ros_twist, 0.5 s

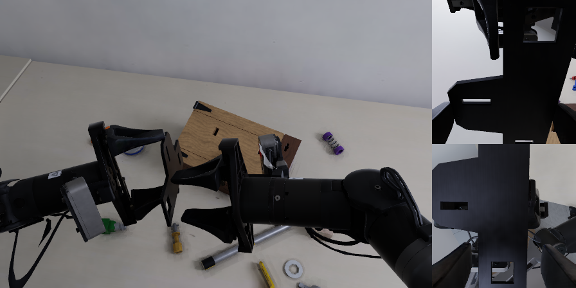R 206 14 300, 0 96 -27, -40 -25 -88, 56. L 251 65 294, 46 -88 4, -38 -24 -90, 86. Camera 9 -63 697, 59 12 -80, 20 -98 0

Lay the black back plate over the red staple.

right_twist: {linear: {x: -0.001, y: 0.020, z: -0.005}, angular: {x: 0.00, y: 0.00, z: 0.00}}
right_gripper: {position: 0.016}
left_twist: {linear: {x: -0.001, y: 0.000, z: -0.001}, angular: {x: 0.00, y: 0.00, z: 0.00}}
left_gripper: {position: 0.045}
